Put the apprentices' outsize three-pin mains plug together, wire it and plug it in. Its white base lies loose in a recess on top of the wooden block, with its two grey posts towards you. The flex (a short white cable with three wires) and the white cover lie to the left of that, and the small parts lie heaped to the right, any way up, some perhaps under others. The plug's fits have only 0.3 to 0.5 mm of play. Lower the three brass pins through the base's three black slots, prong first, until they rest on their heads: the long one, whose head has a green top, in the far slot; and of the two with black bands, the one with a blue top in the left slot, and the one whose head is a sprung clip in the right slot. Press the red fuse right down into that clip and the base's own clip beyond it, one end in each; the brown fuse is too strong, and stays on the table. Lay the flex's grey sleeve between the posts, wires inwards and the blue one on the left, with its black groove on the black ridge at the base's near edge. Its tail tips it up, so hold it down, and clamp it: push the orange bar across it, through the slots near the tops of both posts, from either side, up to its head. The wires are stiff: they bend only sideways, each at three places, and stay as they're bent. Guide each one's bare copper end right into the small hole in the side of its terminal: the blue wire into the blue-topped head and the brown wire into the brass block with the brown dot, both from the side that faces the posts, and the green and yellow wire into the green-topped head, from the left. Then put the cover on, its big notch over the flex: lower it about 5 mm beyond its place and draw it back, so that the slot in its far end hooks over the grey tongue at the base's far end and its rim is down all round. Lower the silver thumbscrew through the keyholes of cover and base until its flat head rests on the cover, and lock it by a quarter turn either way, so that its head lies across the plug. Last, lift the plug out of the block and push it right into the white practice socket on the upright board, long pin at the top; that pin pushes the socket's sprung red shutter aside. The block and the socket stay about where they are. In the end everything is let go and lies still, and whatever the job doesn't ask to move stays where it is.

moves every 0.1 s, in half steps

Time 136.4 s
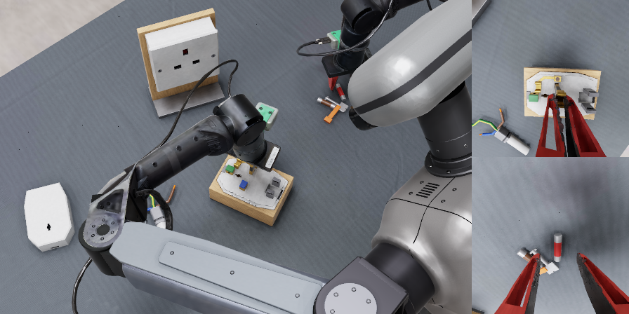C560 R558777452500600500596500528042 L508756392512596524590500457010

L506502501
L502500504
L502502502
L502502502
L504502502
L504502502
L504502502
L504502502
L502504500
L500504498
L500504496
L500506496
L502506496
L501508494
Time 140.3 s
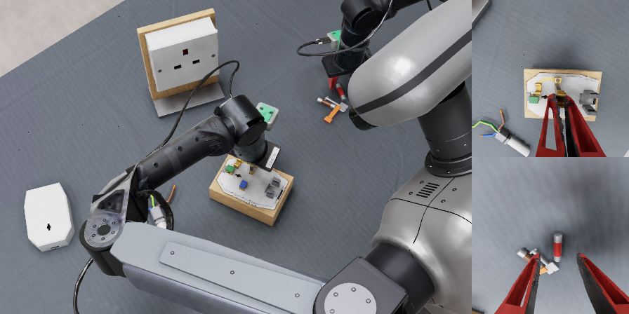C560 R558777452500600500596500528042 L508756392511596524590501456010

L498506496
L498508496
L498508496
L497510494
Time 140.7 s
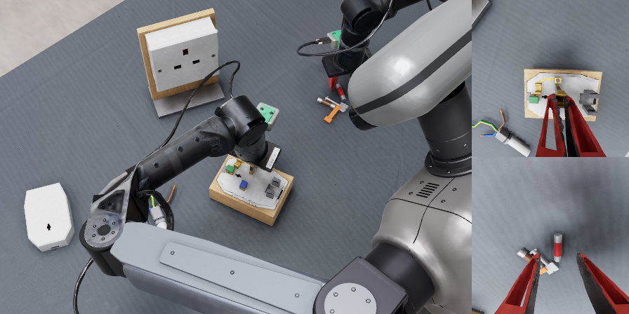C560 R558777452500600500596500528042 L508756392511596525590501456010

L497510494
L497510494
L497510494
L497510494
L497510494
L497510494
L497510494
L497510494
L498506498
L500502500498496496491
L498502500498494496491
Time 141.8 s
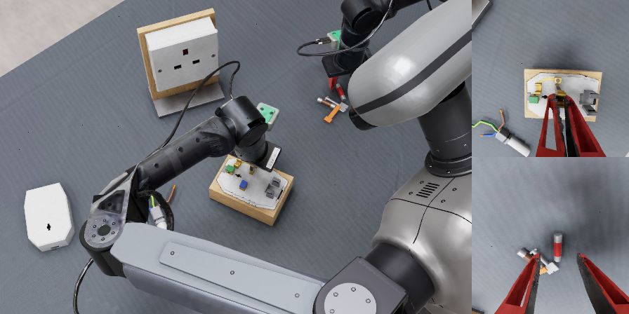C560 R558777452500600500596500528042 L508756392511596525590501457010

L498504500498494496491
L498504500498494496491
L498504498498494496491
L498504498498496496491
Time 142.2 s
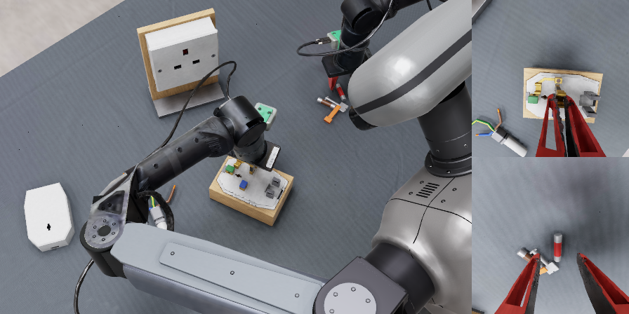C560 R558777452500600500596500528042 L508757392511596524592499460010

L498500498498496496491
L498500498498496496491
L498502500498496496491
hold
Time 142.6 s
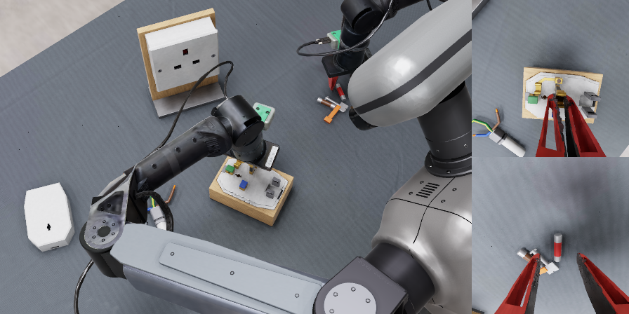C560 R558777452500600500596500528042 L507757392513596524592497461010

L498504500
L498504500
L500504500
hold
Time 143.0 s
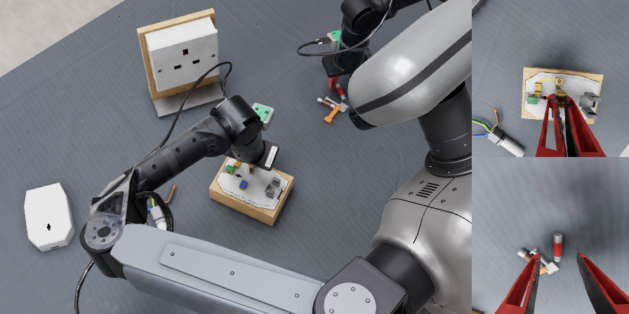C560 R558777452500600500596500528042 L507757393513596524592497462010

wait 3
L500508500
L500514500
L502518500500502502491
L502518500
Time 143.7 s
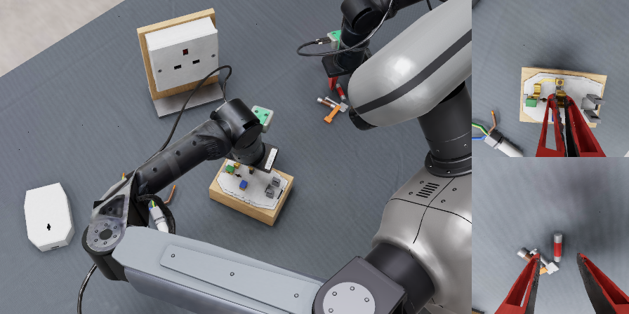C560 R558777452500600500596500528042 L507760393513596524592497462010

L502518500
L502518500
L502518500
L502518502
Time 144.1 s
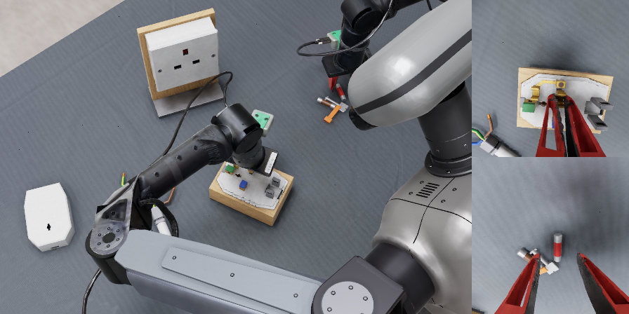C560 R558777452500600500596500528042 L507764393513596524592497462010

L502514502
L502512502
L502510502
L504508502
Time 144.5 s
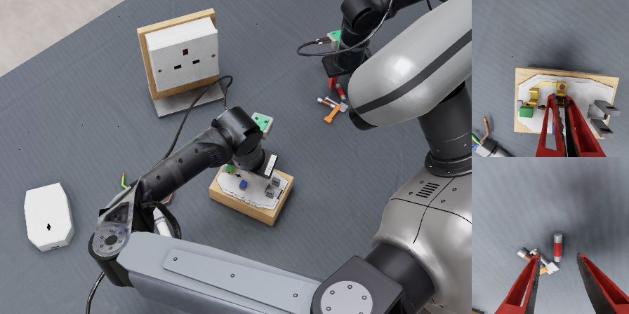C560 R558777452500600500596500528042 L507766393513596523592497462010

L504504502
L504502502
L502502502500502500514
L504502502500502500508
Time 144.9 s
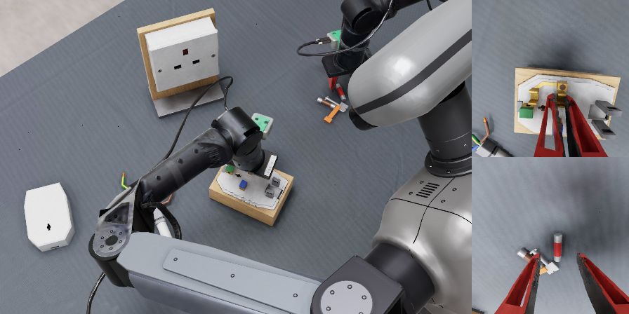C560 R558777452500600500596500528042 L507766392512597523592498462015

L502502502500500500505
L506498501
L506496501
L506498501
L500484496
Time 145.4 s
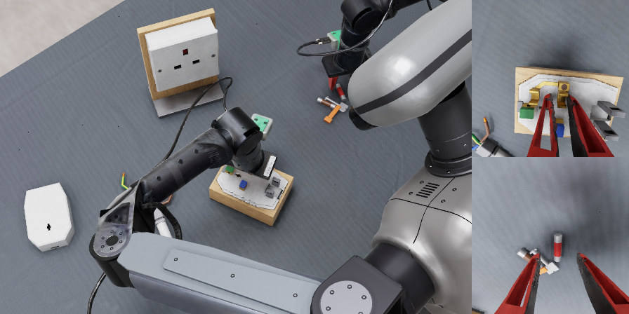C560 R558777452500600500596500528042 L507767392512597523592498462017

L493470491
L493450491500498500512
L489440493500498500512
L494426497502500500508
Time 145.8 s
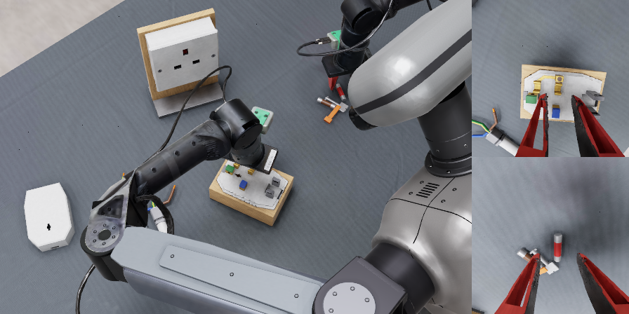C560 R558777452500600500596500528042 L507757391513597523592497462028

L496420498
L496448500
L496480500
L500500496
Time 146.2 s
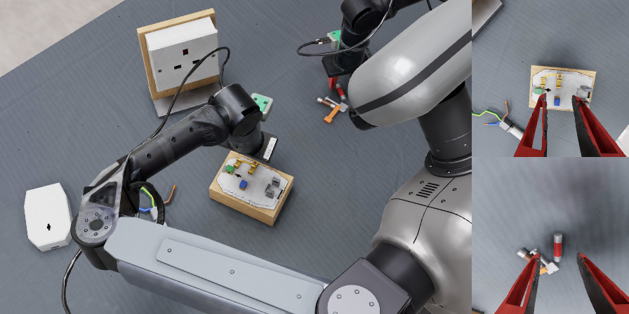C560 R558777452500600500596500528042 L506749392512596524592498462029

L502500496
L502500496
L500500496
hold
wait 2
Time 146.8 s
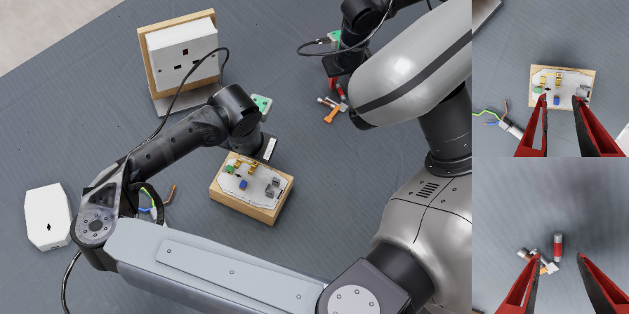C560 R558777452500600500596500528042 L506749392512596524593498462029

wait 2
L477512490494492499500
L422544466479470490500
L352582424462442482500
L303606377453420476500
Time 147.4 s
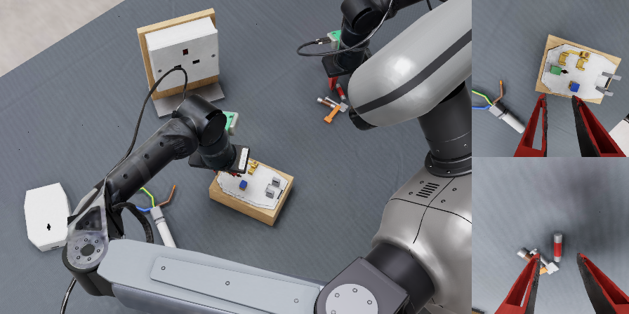C560 R558777452500600500596500528042 L490759382518598510598483486029

L301606341453414474500
L335588337459424476500
L392554380474448484500
L450522447489476495500
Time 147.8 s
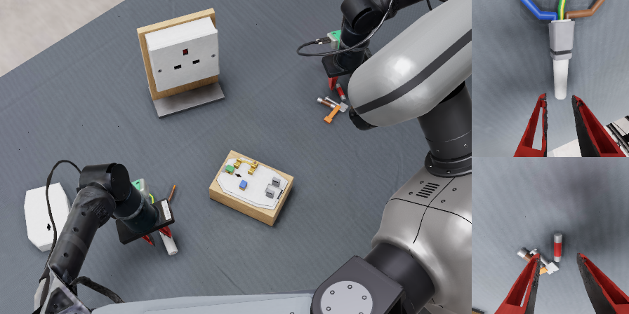C560 R558777452500600500596500528042 L463773356530595498590473534029

L491504489
L502500504
L500500504
hold
L500500504
hold
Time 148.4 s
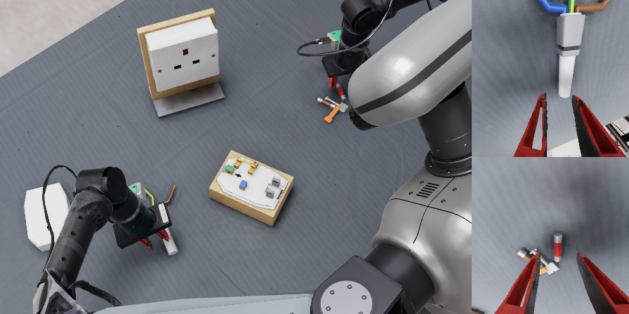C560 R558777452500600500596500528042 L463774355530595498590473535029

hold
hold
hold
hold
R498508500500500500478
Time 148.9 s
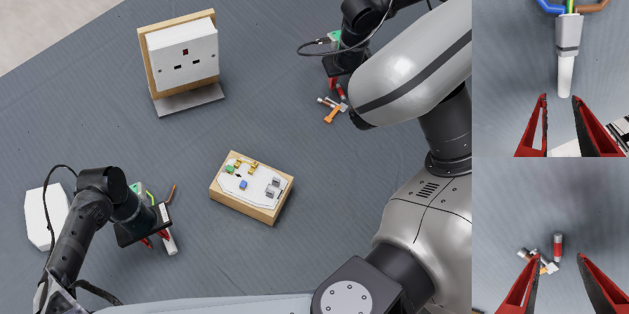C560 R558777452500600500596500528037 L463774355530595498590472534029

R498516500500500500478
R498520500500500500487
R500522498
R498520496
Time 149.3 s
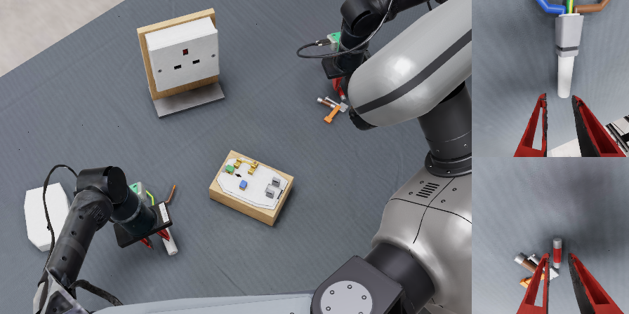C560 R559780453500600500596500527020 L463774355530595498590472534029

R498520496
R498516496
R500514498
R498510498
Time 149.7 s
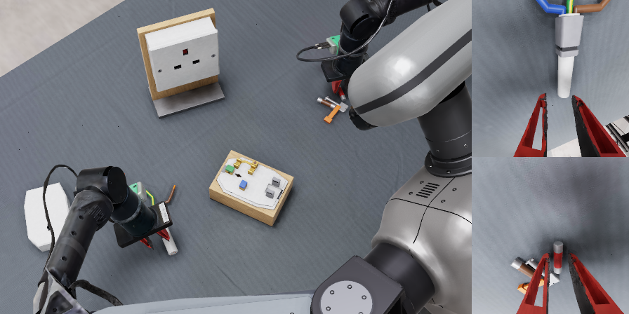C560 R559782453500600500596500527020 L463774355530595498590472534029

R498506498
R498504498500500500480
R498504498500500500480
R498504498500500500492
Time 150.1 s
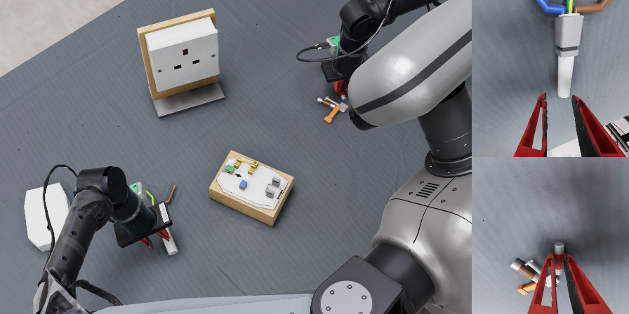C560 R559782453500600500596500527010 L463774355530595498590472534029

R498504498500500500492
R498504498500500500492
R500472500
R504440500
R502444502
R499468512
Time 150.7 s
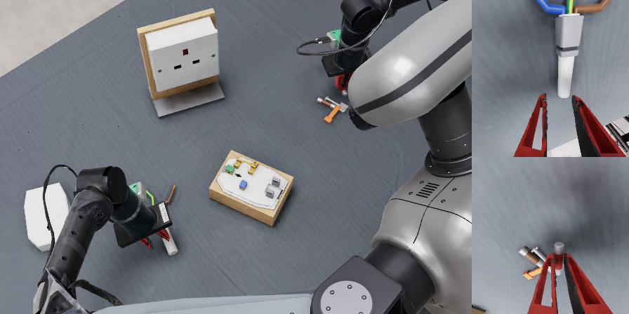C560 R558776452500600500596500528010 L463774355530595498590472534029

R503488508
R504494502
R504496502
R504496502
R502496502
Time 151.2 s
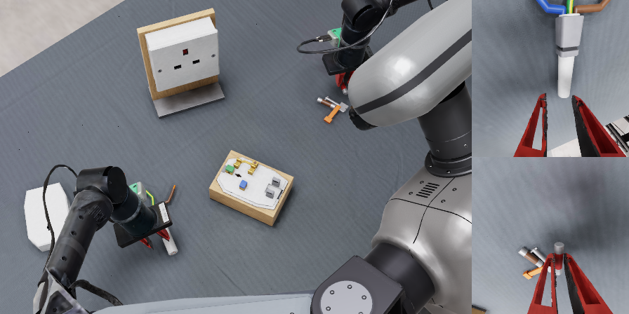C560 R559776453500600500596500527010 L463774355530595498590472534029

R500496502
hold
hold
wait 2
R489498493500496500492
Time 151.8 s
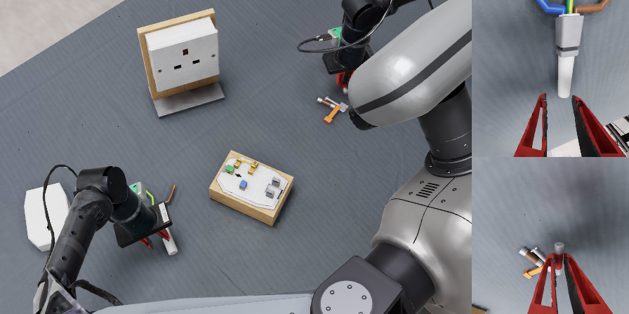C560 R559775453500600500596500527010 L463774355530595498590472534029

R457494474496486502492
R410486447493472507492
R365478417491458511492
R336468386489446513492
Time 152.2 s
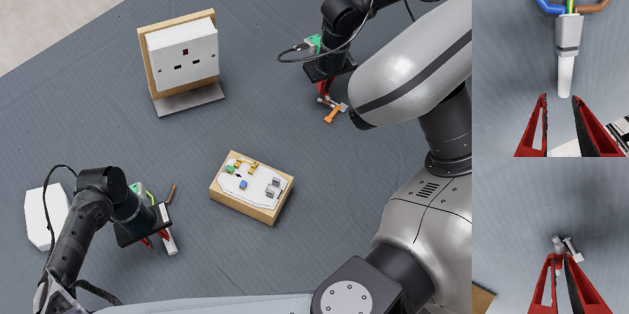C560 R544772443498600495589504545010 L463774355530595498590472534029

R325458357487438515492
R327448334487436515492
R344444325489436513492
R366444324491440513492
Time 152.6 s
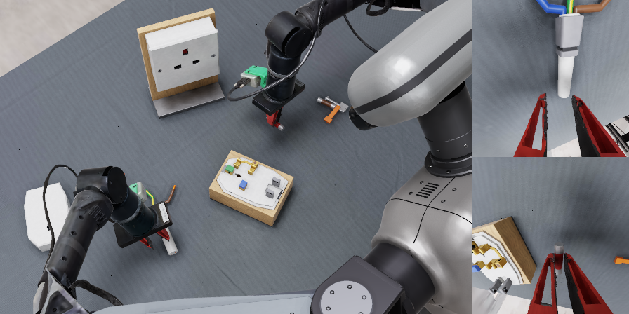C560 R515764415494599485563515576010 L463774355530595498590472534029

R393450338493448513492
R424460367495460509492
R453474412497474506492
R476488458498488504492
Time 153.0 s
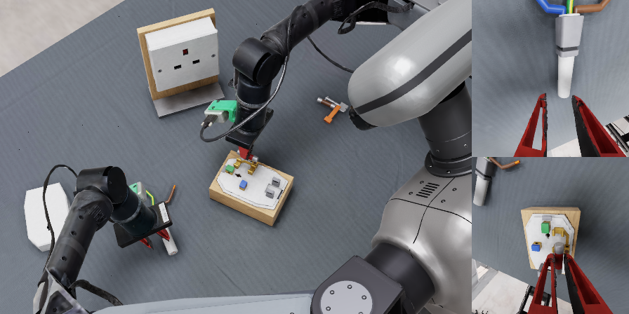C560 R503757394493598480543521588010 L463774355530595498590472534029

R491496487
R496500498
R496500498
R496500498
R496500500
hold
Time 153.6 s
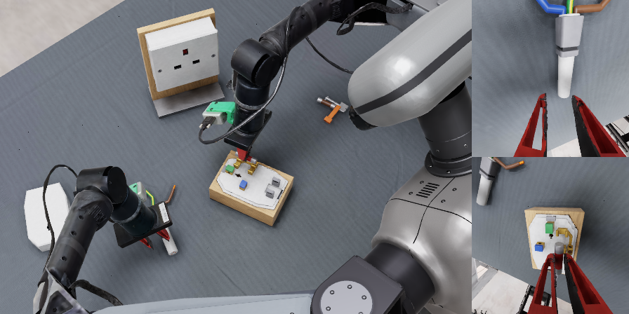C560 R502757393493598480542521588010 L463774355530595498590472534029

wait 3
R500508498
R498516498
R500516498
R502520496
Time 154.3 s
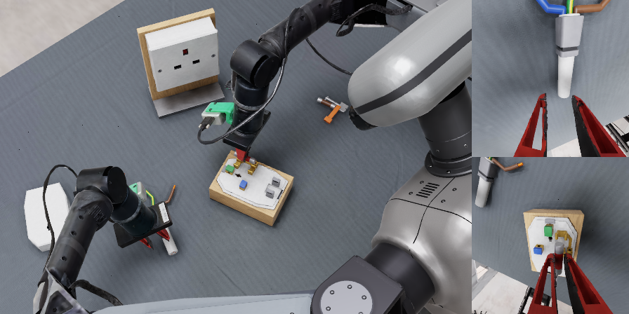C560 R502758394492598481542521588010 L463774355530595498590472534029

R500522496
R500520496
R500520496
R500520496
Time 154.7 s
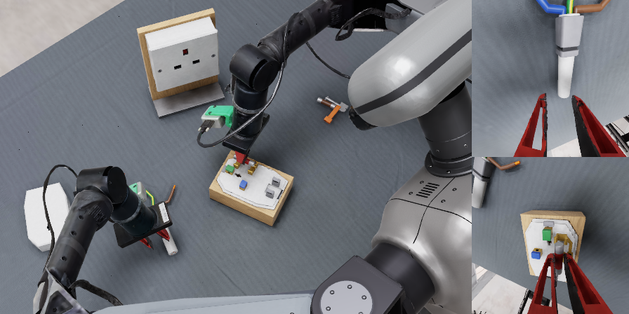C560 R501761394492598481542521588010 L463774355530595498590472534029

R502516496
R502514496
R502512496
R502512498
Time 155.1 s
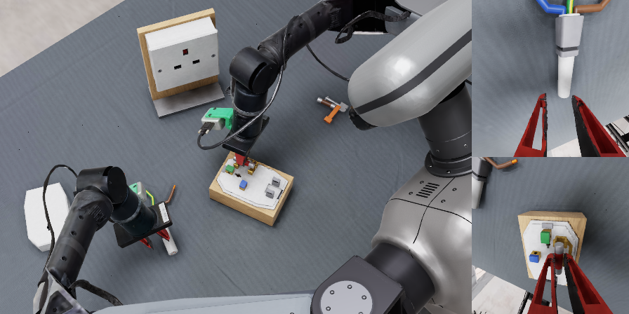C560 R502763394492598480542521588010 L463774355530595498590472534029

R502514496
R502514498
R504514500
R504514502500500502492
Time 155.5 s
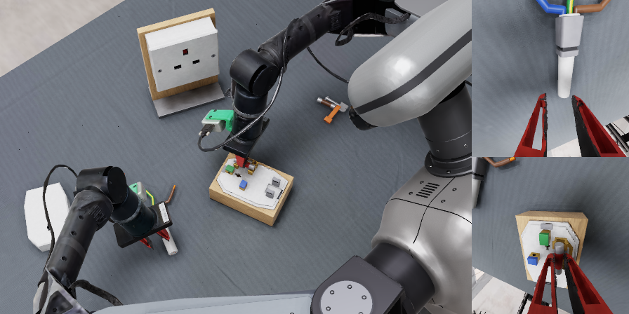C560 R501764394492598480542521588010 L463774355530595498590472534029

R504514502
R506512501
R506512501
R506514501
R506514499
R506516499
R506518499
R506520499
R508520499
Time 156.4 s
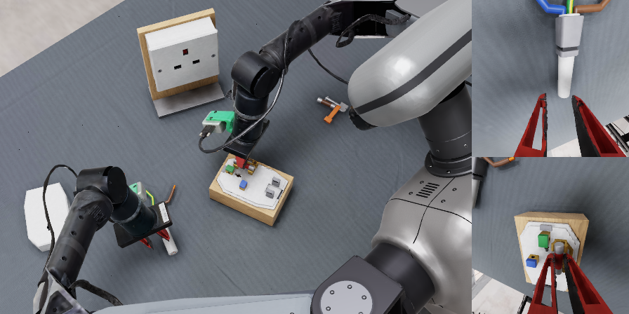C560 R502765393491598480541521588010 L463774355530595498590472534029

R508522499
R506520499
R506516499
R506518501
R506518501
R506520499
R506520501
R506522501
R506524501
R508526501
R508526501
R508526499
R508526501
R508526501
R508526501
R506526499
R508526501
R508526501
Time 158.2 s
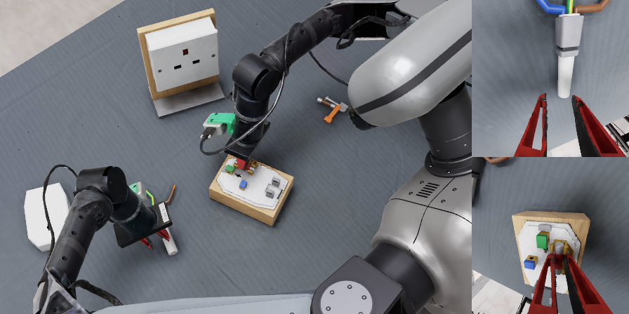C560 R502767393491598480541521589010 L463774355530595498590472534029

R508526501
R504514502
R500502502
R500502500500500500514
R500504502500500500509
R500504502500500500506
hold
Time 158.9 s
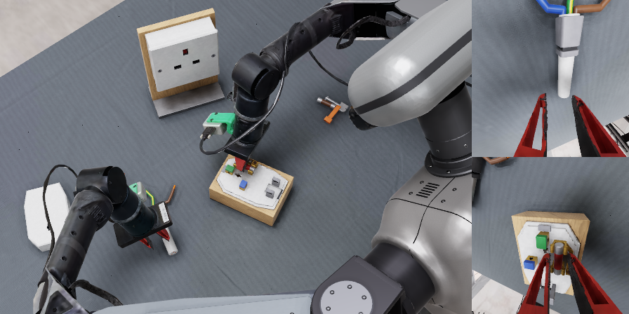C560 R502767394491598480541522589019 L463774355530595498590472534029

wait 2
R504490502
R506476503
R507450505500500500508
R501430508502500500508
R497448508502500502505
